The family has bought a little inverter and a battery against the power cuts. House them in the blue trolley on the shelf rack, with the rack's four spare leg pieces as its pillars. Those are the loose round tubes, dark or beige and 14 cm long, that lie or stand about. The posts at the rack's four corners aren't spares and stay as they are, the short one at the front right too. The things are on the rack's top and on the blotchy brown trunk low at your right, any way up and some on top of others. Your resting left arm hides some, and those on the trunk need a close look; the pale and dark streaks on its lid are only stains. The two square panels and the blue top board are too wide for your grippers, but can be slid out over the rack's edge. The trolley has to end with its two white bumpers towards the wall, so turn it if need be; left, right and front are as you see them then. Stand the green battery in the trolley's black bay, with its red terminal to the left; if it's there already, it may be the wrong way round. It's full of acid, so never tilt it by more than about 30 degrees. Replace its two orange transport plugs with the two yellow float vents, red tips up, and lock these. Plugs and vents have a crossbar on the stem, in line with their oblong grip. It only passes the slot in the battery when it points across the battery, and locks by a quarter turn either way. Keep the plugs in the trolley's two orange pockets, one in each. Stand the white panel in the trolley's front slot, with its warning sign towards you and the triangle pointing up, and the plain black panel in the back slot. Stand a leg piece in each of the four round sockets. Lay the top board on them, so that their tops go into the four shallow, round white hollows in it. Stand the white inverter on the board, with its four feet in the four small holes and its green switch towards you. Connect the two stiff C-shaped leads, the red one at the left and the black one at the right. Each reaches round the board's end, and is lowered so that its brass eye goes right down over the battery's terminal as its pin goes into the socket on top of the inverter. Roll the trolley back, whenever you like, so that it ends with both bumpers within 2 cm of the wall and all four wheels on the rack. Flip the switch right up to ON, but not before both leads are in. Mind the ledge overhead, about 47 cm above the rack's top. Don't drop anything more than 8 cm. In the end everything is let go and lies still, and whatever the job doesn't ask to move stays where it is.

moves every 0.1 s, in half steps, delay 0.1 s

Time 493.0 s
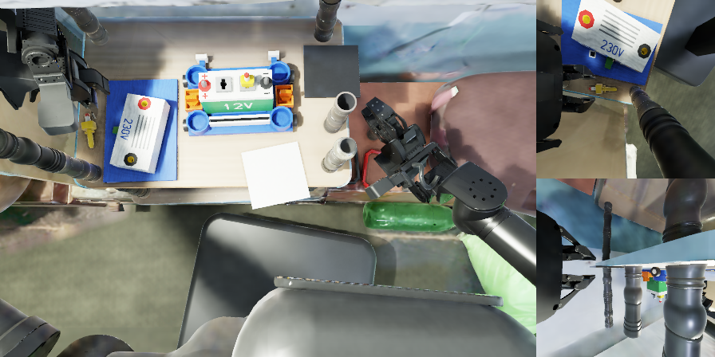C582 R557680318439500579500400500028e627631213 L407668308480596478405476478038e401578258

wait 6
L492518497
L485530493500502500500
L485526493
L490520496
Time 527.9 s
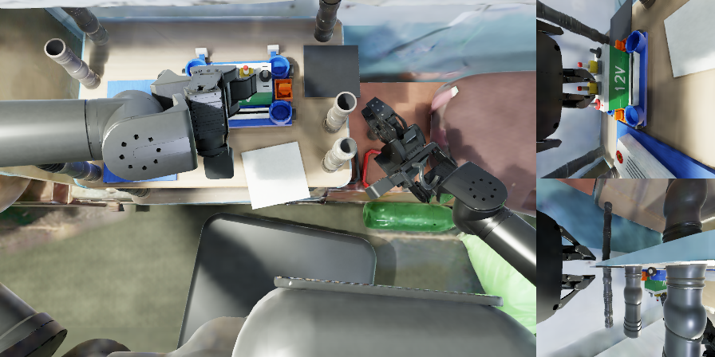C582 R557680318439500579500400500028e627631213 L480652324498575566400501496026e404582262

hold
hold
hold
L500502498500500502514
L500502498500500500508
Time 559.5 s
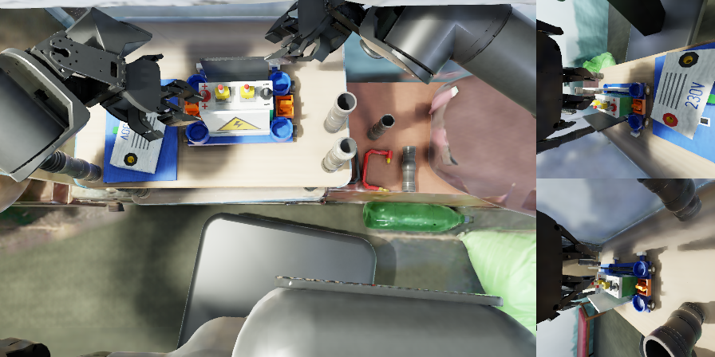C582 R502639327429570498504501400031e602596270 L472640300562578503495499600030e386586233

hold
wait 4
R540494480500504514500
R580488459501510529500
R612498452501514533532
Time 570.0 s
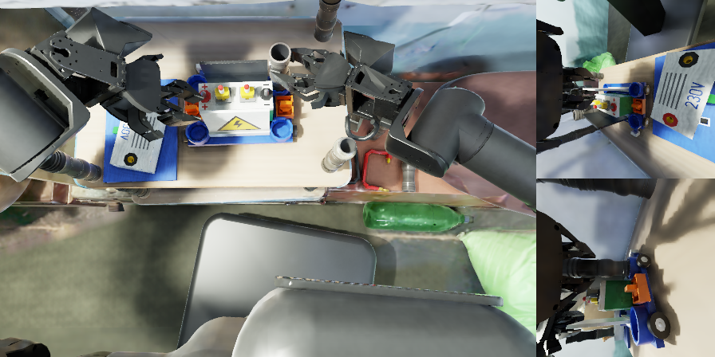C582 R507651327415528545453501412036e618621247 L472640300562578503495499600030e386586233

R496484499
R501484496
R505484497
R510486504
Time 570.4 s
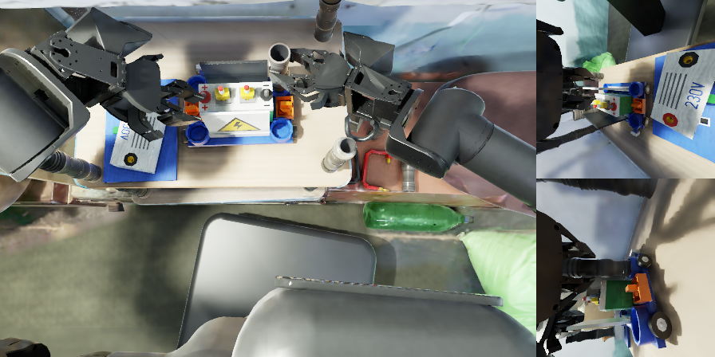C582 R507651327415528546453502412036e619620247 L472640300562578503495499600030e386586233

R509488510
R505488517
R499488518
R493486517
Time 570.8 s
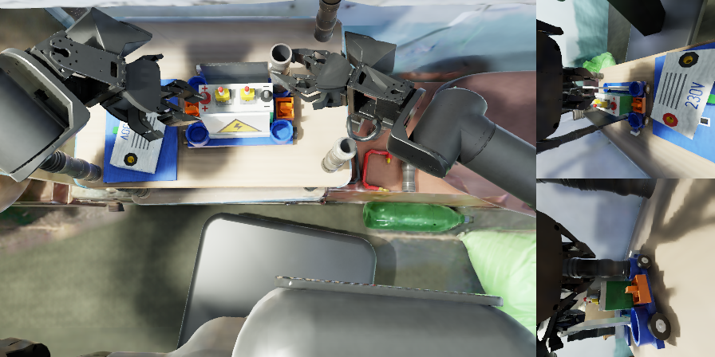C582 R507651327415528545454501411036e619620247 L472640300562578503495499600030e386586233

R492484509
R492482501
R498484500
R504484501
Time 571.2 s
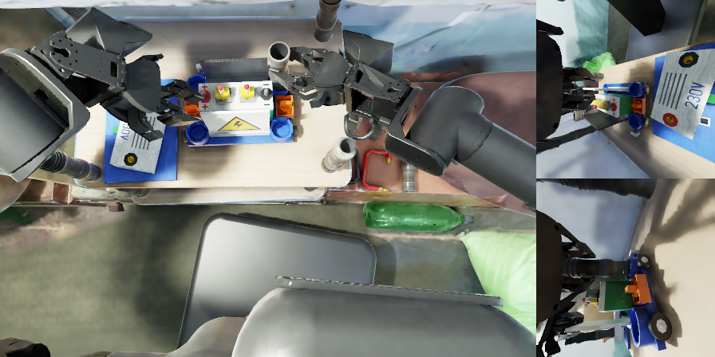C582 R506651328416528546453501412036e618621248 L472640300562578503495499600030e386586233

R504488501
R502496502
R499494504
R501494504
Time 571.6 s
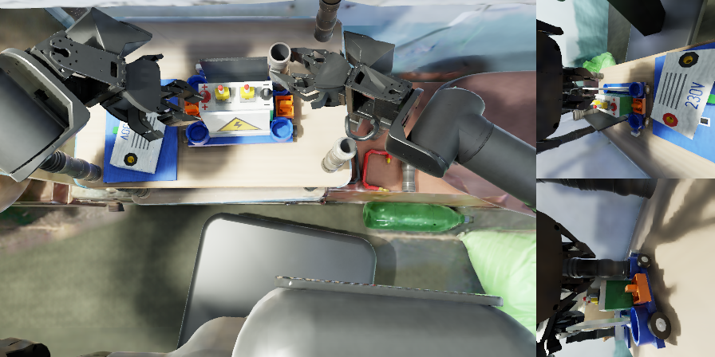C582 R507652327415528546453501412036e618621247 L472640300562578503495499600030e386586233

R499490504
R499490504
R499490504
R499490504
R499490504
R501492504
R502494502
R500496502
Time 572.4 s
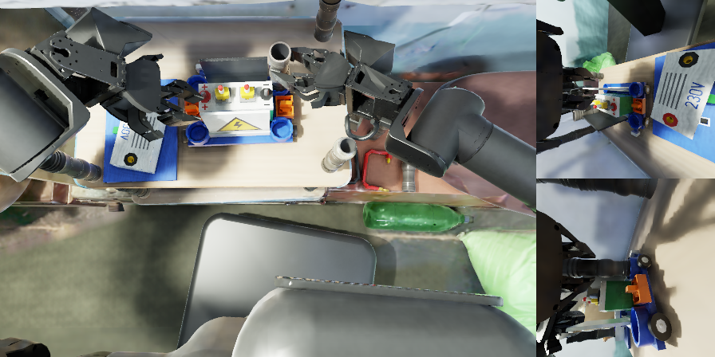C582 R507651328415527546453502412036e618621247 L472640300562578503495499600030e386586233

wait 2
R500504500
R500510500
R500514500
R500514498
R500512498
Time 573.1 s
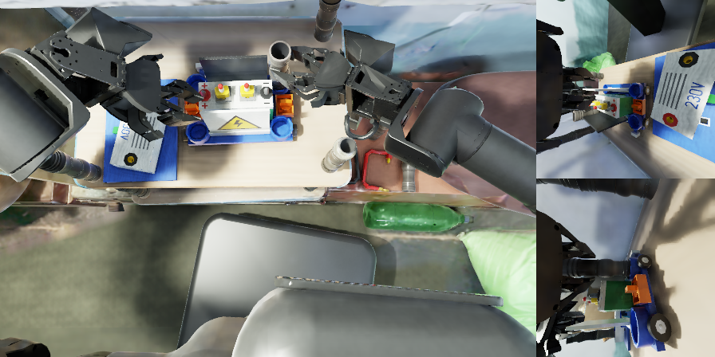C582 R507651328415526546453502412036e618621247 L472640300562578503495499600030e386586233

R500508498
R500508498
R500506498
R500506498
R500506498
R500504498
hold
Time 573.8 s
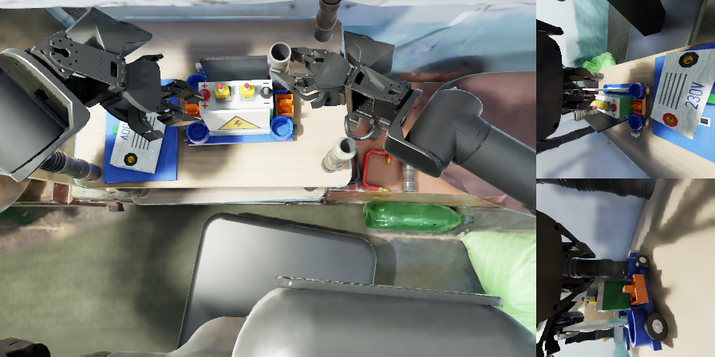C582 R507652328415527546453502412036e618621247 L472640300562578503495499600030e386586233

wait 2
R499500508
R499500516
R499498528
R500496535
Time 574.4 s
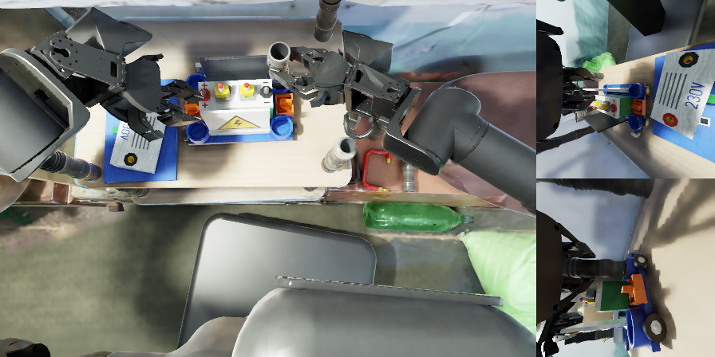C582 R506653330415527545454501411036e616622248 L472640300562578503495499600030e386586233

R502496537
R502496535
R502496527
R502496523
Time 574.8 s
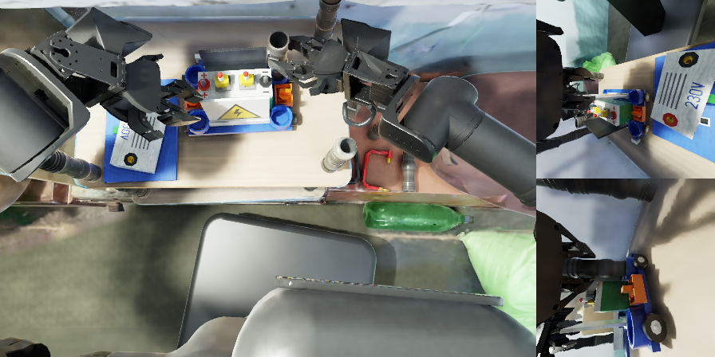C582 R506653335415527545453501412036e614622251 L472640300562578503495499600030e386586233

R503496521
R503496521
R503496519
R503496519
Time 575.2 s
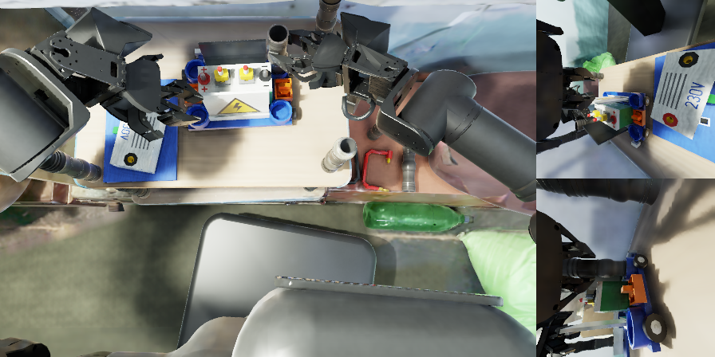C582 R506653338415527545453501411036e612622252 L472640300562578503495499600030e386586233

R503496519
R504496515
R505496509
R505496507
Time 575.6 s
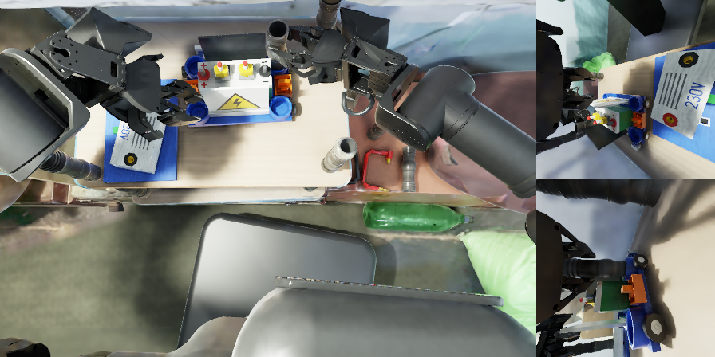C582 R506653340415527545453501412036e611622253 L472640300562578503495499600030e386586233

R503496507
R503496507
R503496507
R503496505
R503496505
R502496502
R502498502
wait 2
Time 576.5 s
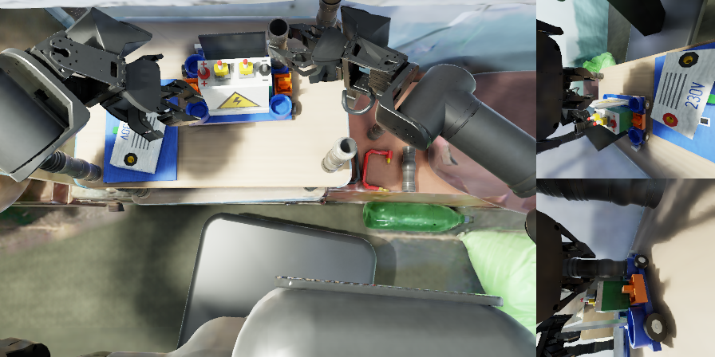C582 R506653340415527545453502412036e611622253 L472640300562578503495499600030e386586233

R502500500500502500527
R502500500500502500527
R499502496498500500521
R495502493498498500506
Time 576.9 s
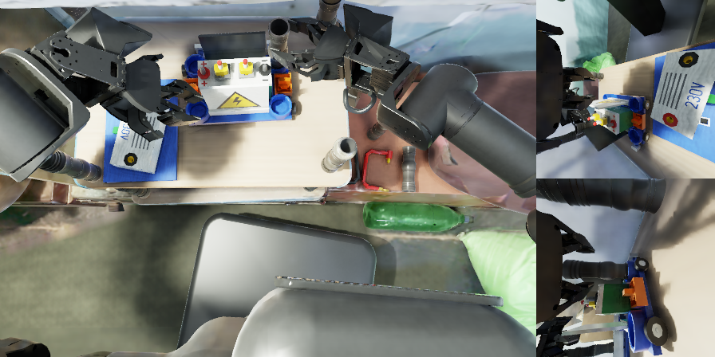C582 R507652341416527547452502412061e611621253 L472640300562578503495499600030e386586233

R495500495
R496500497
R496502497
R496502497
R514488490
R531472483
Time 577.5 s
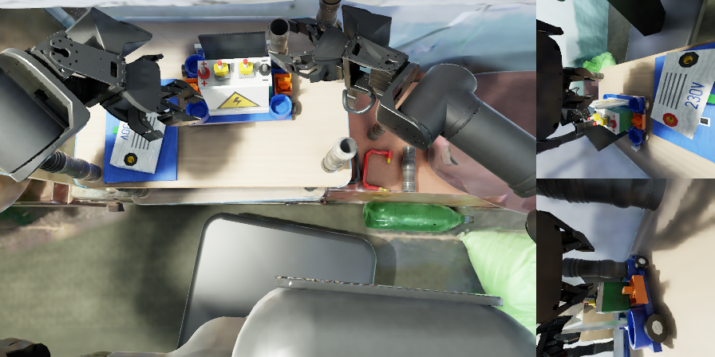C582 R507652340415527546453501412062e613621252 L472640300562578503495499600030e386586233

R543464483
R541460483
R524474490
R510488500
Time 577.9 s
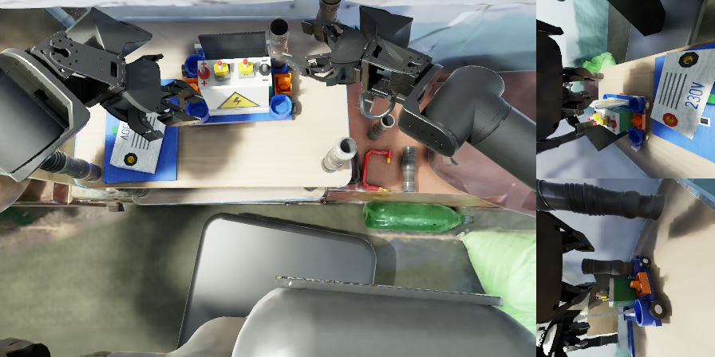C582 R514646336415527546453502412062e619617249 L472640300562578503495499600030e386586233

R504498503
R504498503
R504498503
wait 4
R545504510495500495500 L509508471484498501500
R588506517489500490500 L517518444467498501500
R615524529490508486500 L523520437461496502500
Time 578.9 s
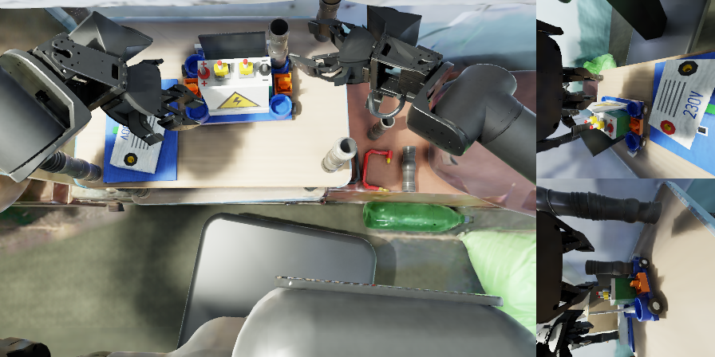C582 R522647337416532544454499411062e622615248 L473642295562578495494511599030e387587234

R607542524492510487500 L517522444463492502500
R593570512492508487500 L513522460467486505500
R588586509492510487500 L507524469466482507500
R581596499490510486500 L500524486470478507500
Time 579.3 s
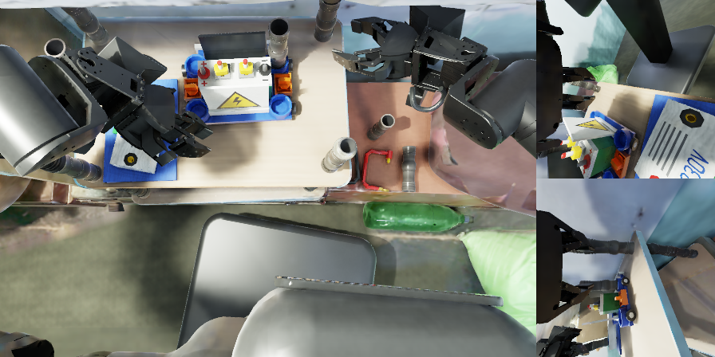C582 R541657341422541548448500415062e627612243 L476646285561577481484536592030e389588239

R580596493490510488500 L494524501474474508500
R577598487490508488500 L486522520480470511500
R576600480490508488500 L482522534486468514500
R575600476488508488500 L478520545489468516540
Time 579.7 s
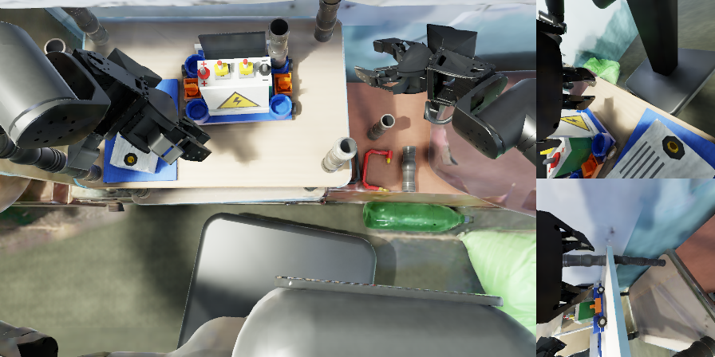C582 R556674340429549549443500418062e629614240 L473651288559579482462546580030e391589244

R576600472488508488500 L474520546489468516540
R572598470488506488500 L468520543491470519540
R571600465488506488500 L463522538490470523540
R567600463490508488500 L459524526489476527529e517480529
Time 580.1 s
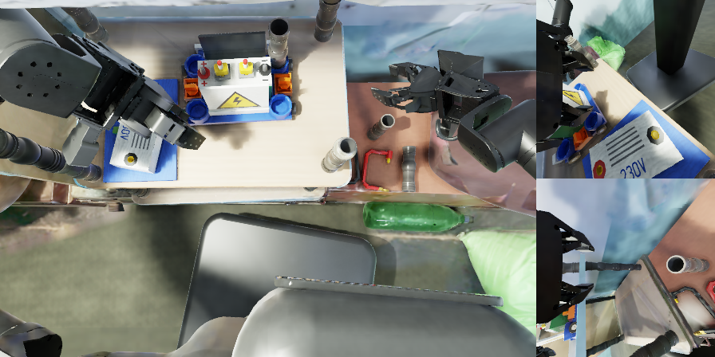C582 R570692335435558549439499421062e629616236 L467656296550586489439544566083e394588249

R566600458490510488500 L455526517489480531516e519474530
R563602454490510488500 L447528503488486535505
R561602451490510488500 L444528493488490535500
R546584457491508490500 L445526489488488535500
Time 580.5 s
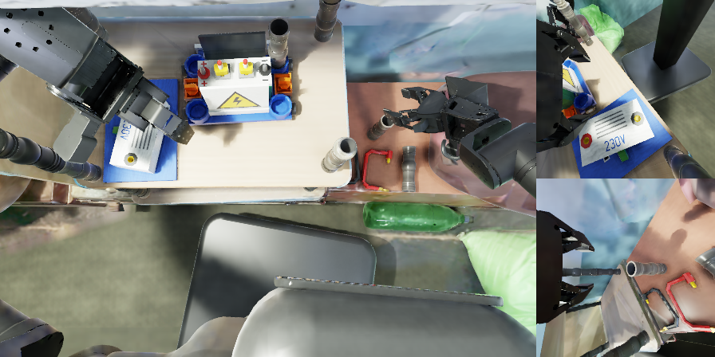C582 R583710328444566550433499425062e629620234 L457661297530594486423532555100e398585254

R534566465493506493500 L445524487488486535500
R522548475497504495500 L445520487491480531500e507466507
R518540479497504495500 L447516489493476529500e500462498
R513532482 L445512491497472528500
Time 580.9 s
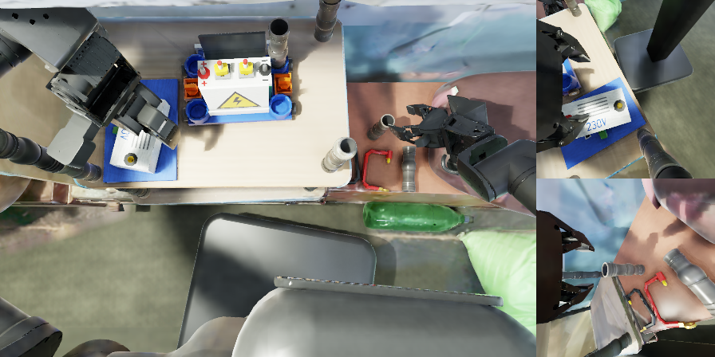C582 R589720323448569550431500428062e628623232 L446665295511598483411517542100e399581256

R509524485 L450510494498470526500
R504516490 L459506493499472520500
R499510492 L468504497500476514500
R497506495 L476502496498484510500
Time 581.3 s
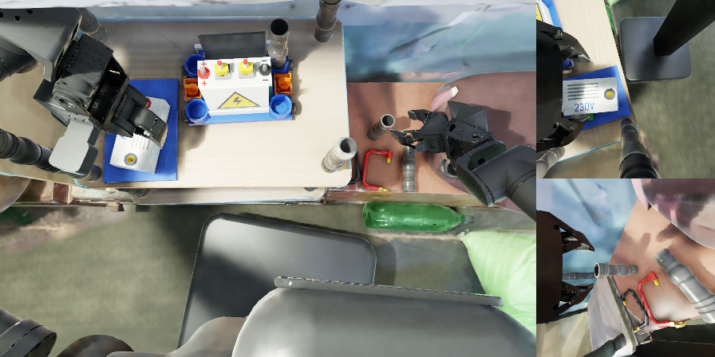C582 R590722322449570550430500429062e627624232 L438666294499599483403503523100e398577254

R499504496 L484502497499488508500
R499504496 L492500499501494504500
R499504496
R499504496
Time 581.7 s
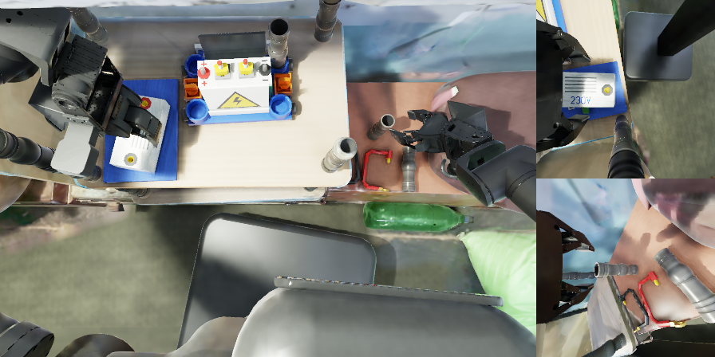C582 R590722321449570550430500428062e627624232 L436666293497599483402500518100e397577253

R498504498
hold
hold
hold
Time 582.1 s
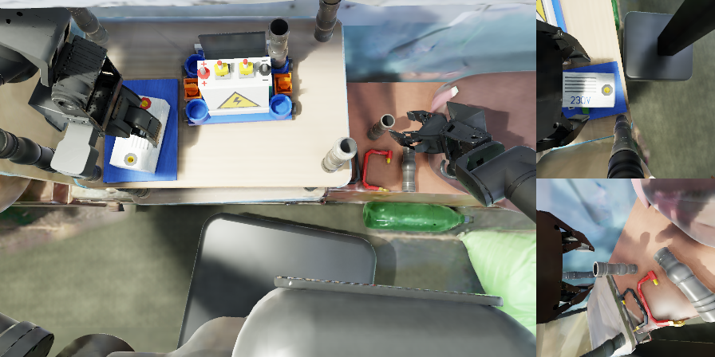C582 R590723321449570549430500428062e626625232 L436666293497599483402500518100e397577253

hold
R488514508498496498500 L496518499
R479526515496494497500 L492532499
R479522517 L495528495
R487518516500498498500 L496522497
R492518513 L498522498
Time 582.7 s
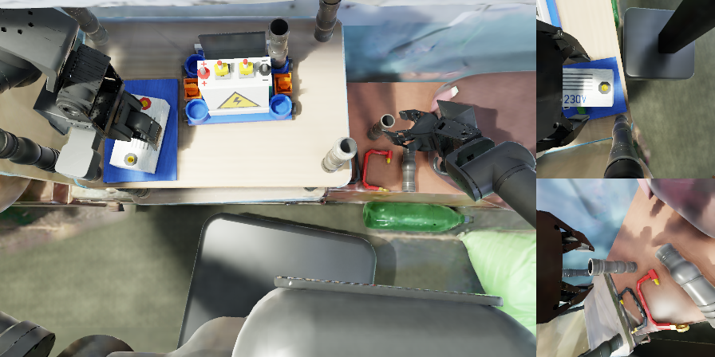C582 R587728323448572547433500426062e622628235 L434671293497599484402500519100e397579253

R488516512500498500500 L498522498
R492510509 L500514498
R497508508 L502512498
R497510508 L502512498
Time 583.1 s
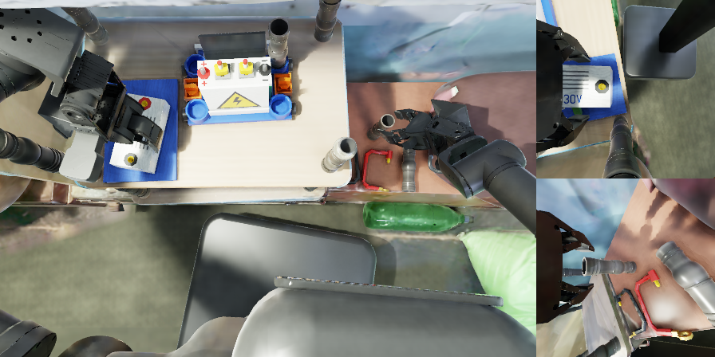C582 R585731324448572546433499425062e618630237 L434674293497599483402500518100e397580253

R495512507 L502514498
R495512507 L502514498
R497510508 L502512498
R497504506 L502506498
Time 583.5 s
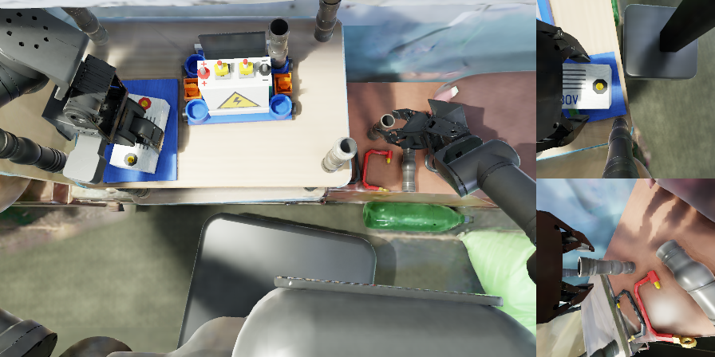C582 R584733325448572546434499425062e616632239 L434677292497599483402500518100e397581253

L504502501
R502498502500500500465 L504500501500500500466
R502498502500500500465 L504500501500500500466
R501498504500500500475 L502500500500500500473
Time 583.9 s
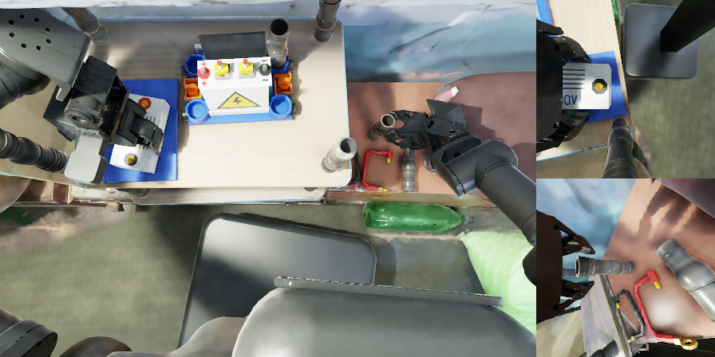C582 R584733326448572546434499425037e615632239 L434677292497599483402500518080e397581253

R500498502500500500491 L502500500500500500487
R500498502500500500491 L502500500500500500487
R500498502500500500491 L502500500500500500487
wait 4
L500476500
L500450498
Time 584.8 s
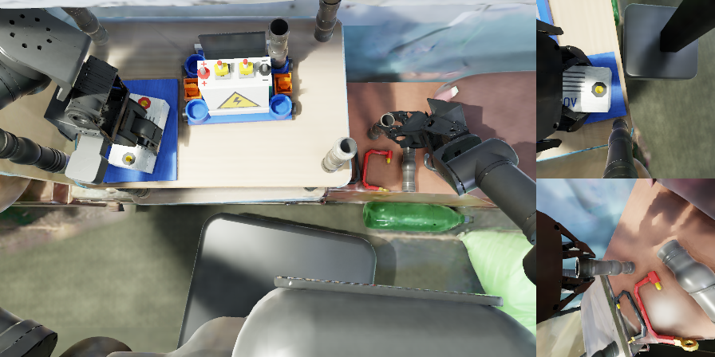C582 R584733326448572546434499425037e615632239 L434676292496598483402499518080e396581252

L511444498511490508490
L521456495519480517490
L543470483514472511490
L556480481510468502490
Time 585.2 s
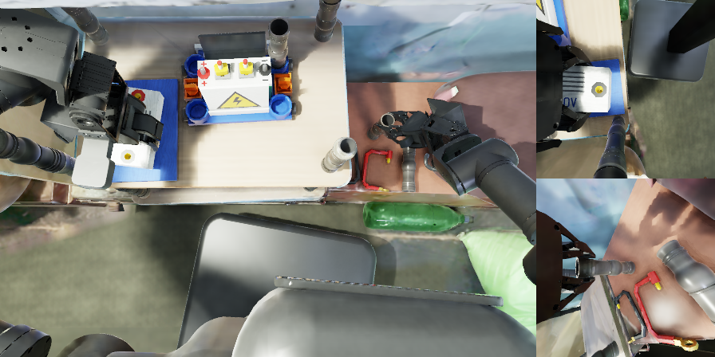C582 R584733326448572546434499425037e615632239 L438667292490599491401490504080e393579248

L558488479505464497490
L560490480501464492490
L560492484500464490490
L560496484498464488490
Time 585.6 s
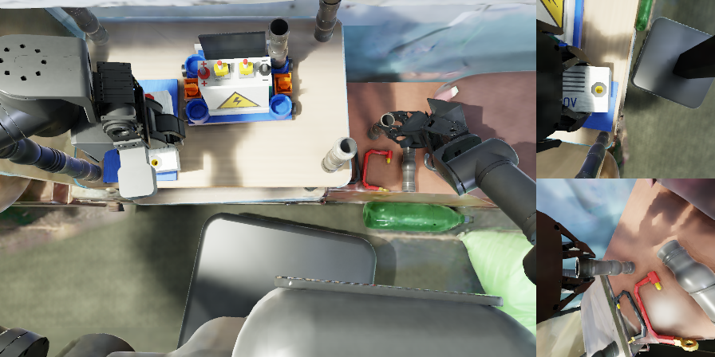C582 R584733326448572546434499425037e615632239 L451665288496600491403494476080e392579245

L560496484498464488490
L559496486496466485490
L559496488497466483490
L557498489496466485490
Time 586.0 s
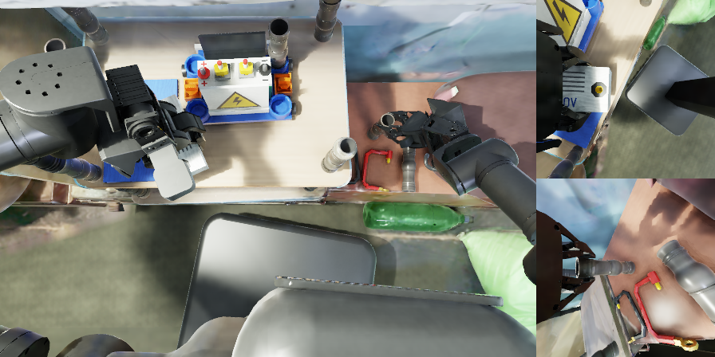C582 R584733326448572546434499425037e615632239 L462665286509599489413503451080e392580245

L557498489496466485490
L556496491498464488490
L554496493498464488490
L556494495496466487490
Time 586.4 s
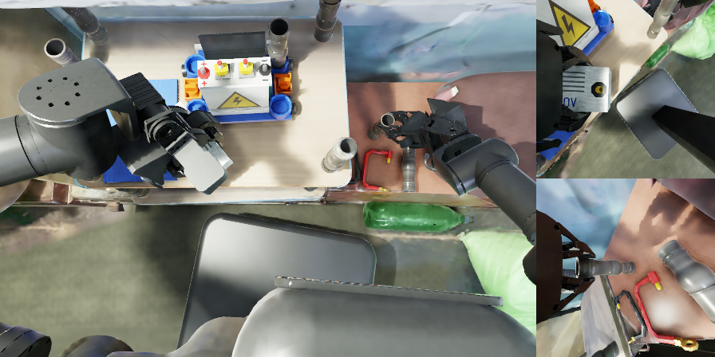C582 R584733326448572546434499425037e615632239 L473665284521597491430509429080e393581248

L553494499496464489490
L553494501497464491490
L551494500497466491490
L550492502497464491490
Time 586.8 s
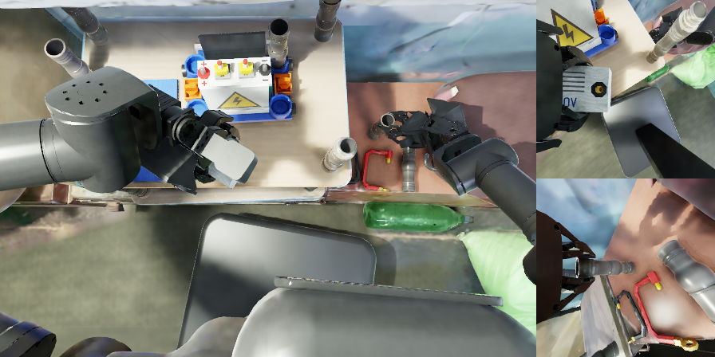C582 R584733326448572546434499425037e615632239 L484665284529595495453510412080e397582253

L550492506497464493490
L549492508497464495490
L547490512499462496490
L544490516499462496490
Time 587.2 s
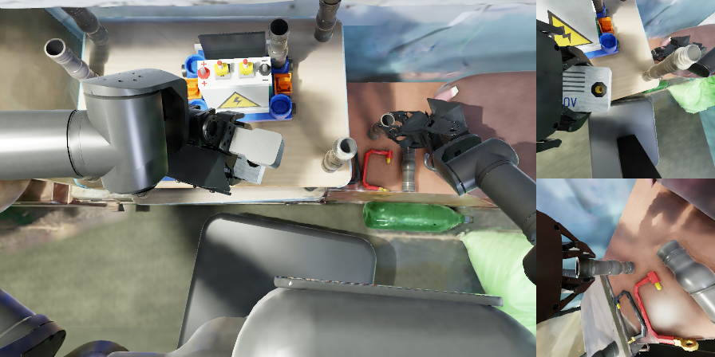C582 R584733326448572546434499425037e615632239 L493664285533594501480508402080e404584261

L542490517496464497490
L541492519494462497490
L543496521496460499490
L543500519496460501490
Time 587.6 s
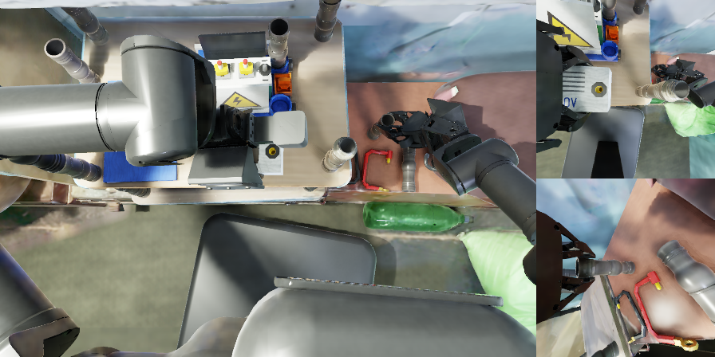C582 R584733326448572546434499425037e615632239 L500664287532595507507505400080e413590269

L543508519493462503490
L539516521493460505490e552494531
L537528518492462509490e557488532
L533538520491464515490
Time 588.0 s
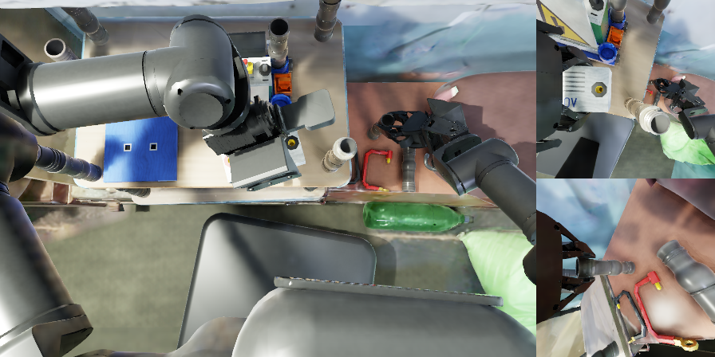C582 R584733326448572546434499425037e615632239 L509667289526596510533501406080e424593275

L528546517491472515490
L520550514494478513490
L509542510497488508490
L503534505
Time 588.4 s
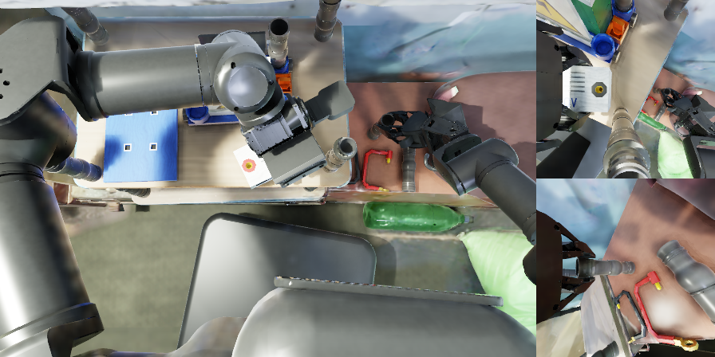C582 R584733326448572546434499425037e615632239 L514676291516598508547500412080e434594279

L499522506
L502514502
L502506502
hold
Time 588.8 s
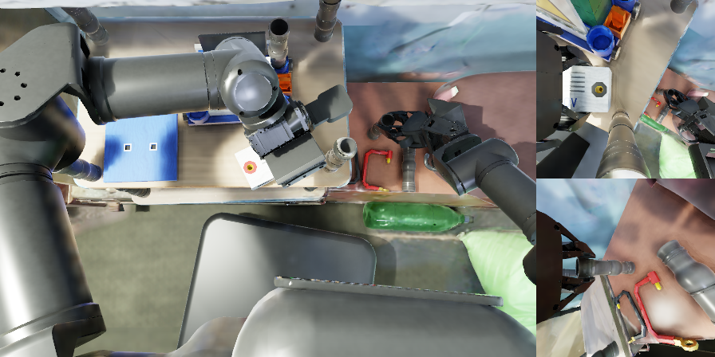C582 R584733326448572546434499425037e615632239 L513679291515598508547500412080e435596279

hold
hold
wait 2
L500500502500500500521
L500500502500500500521
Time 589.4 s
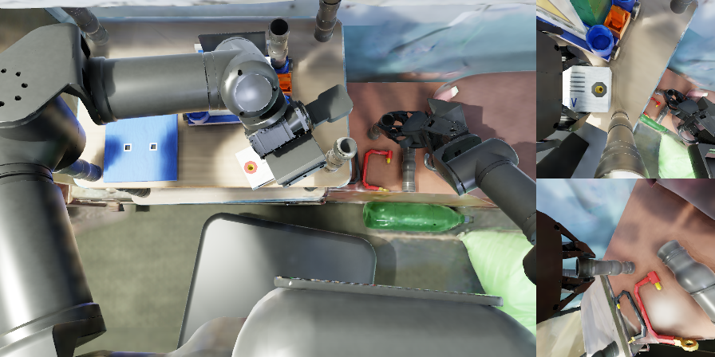C582 R584733326448572546434499425037e615632239 L514679291516598508547500412082e435596279

L500500502500500500517
L500500500500500500506
hold
hold
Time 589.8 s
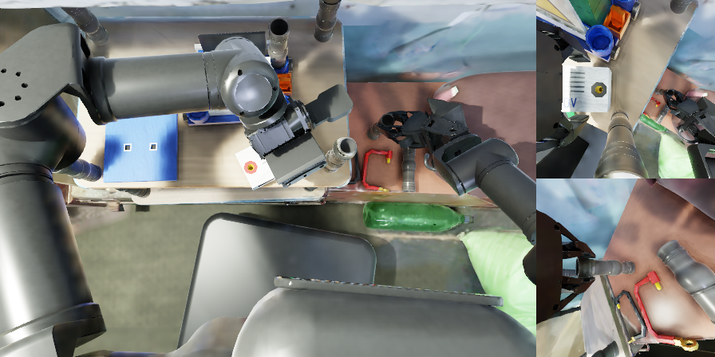C582 R584733326448572546434499425037e615632239 L514679291516598508547499412100e435595279

hold
L496478499
L494456499
L494442501
L494442501
L496466501
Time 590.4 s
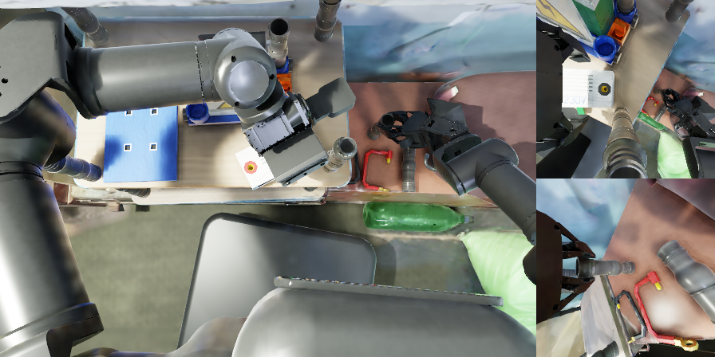C582 R584733326448572546434499425037e615632239 L513670291516598507547499412100e434591280

L498488502
hold
hold
hold
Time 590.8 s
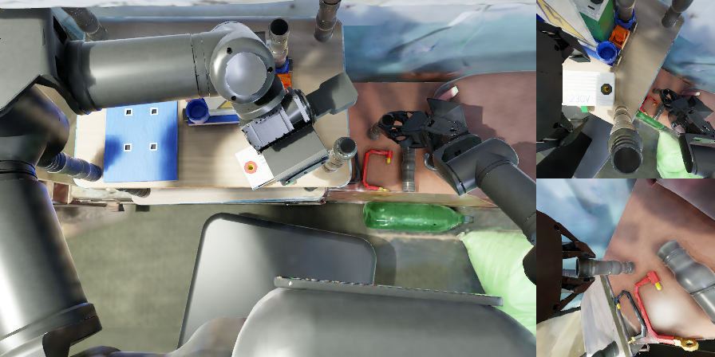C582 R584733326448572546434499425037e617630239 L512668291516598508547499412100e428590277

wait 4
R498476500 L457500491510494491500
R498450500 L414500480519490483500
R492414501502498498490 L392502480518490489500
R482394499503498496490 L399498487515492496500
R470380497507498495490 L398494515513492506500
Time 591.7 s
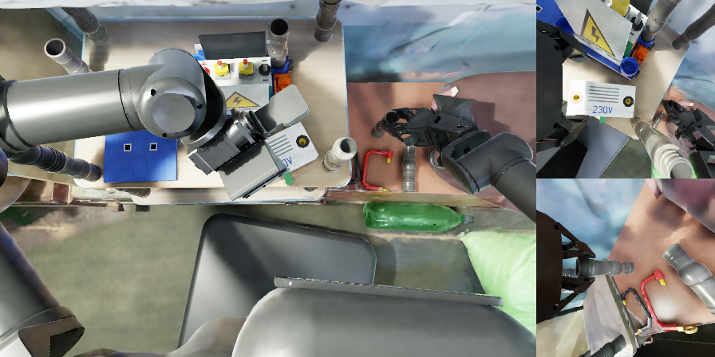C582 R583720325450573545433500426037e625623235 L492668290521595523554508416100e410592266

R466376496509498495490 L396496527510492514500
R464376494511498496490 L399494544509494522500
R466376496513502496490 L398494550506494527500
R463378494517504497490 L401494560508494528460
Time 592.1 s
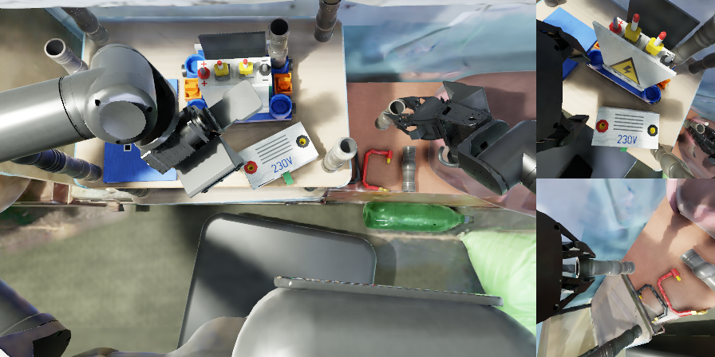C582 R577696323453572551432507427037e635611231 L471667297506596528555520419100e402588259

R459378493519506497490 L398496562508496528460e498468500
R455382490523510498490 L401500560506502523460e493470493
R451382492527512498490 L399500560509508522460
R443388488523510498490 L421504546510510514460
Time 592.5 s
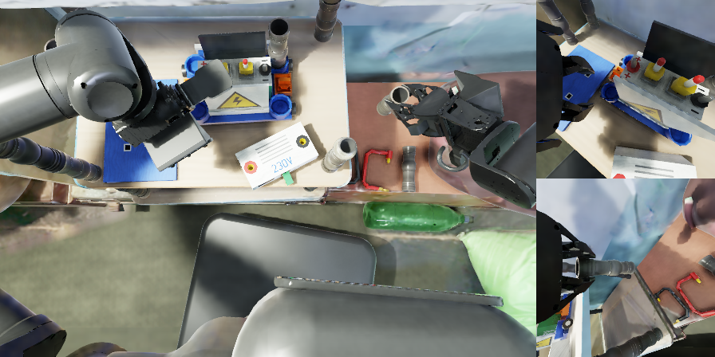C582 R570673322460565565427520435037e639603227 L450667310490593534549535420049e400584257

R435392487518510499490 L448504530507512505460
R423396489512508502490 L460506522506516501466
R413404489504504503490 L458506523508516503479e475484465
R400414491491498505490 L464508522506516501494e479482470
